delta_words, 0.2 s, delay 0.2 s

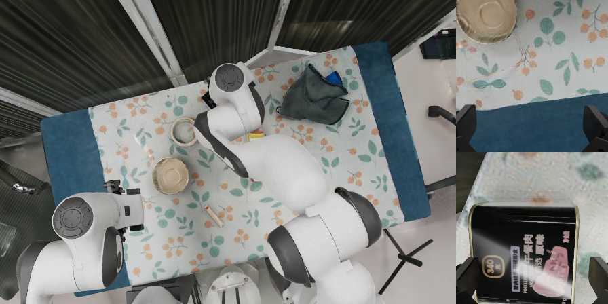R -17 1255 280, -7 100 6, 66 9 -74, 85. L -263 1021 -54, 0 100 -1, 11 -1 -99, 85. Camera 1321, 0 100 9, 100 0 0

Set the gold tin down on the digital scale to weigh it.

R left 1 down 3 away 5 tipaway 1
